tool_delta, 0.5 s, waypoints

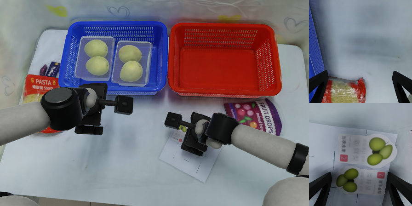R 79 812 208, -24 97 8, 33 0 94, 76. L -191 660 234, -2 100 3, -4 3 -100, 89. Camera 826, -4 93 38, 100 5 0

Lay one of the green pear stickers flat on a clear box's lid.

R499499501501500500492
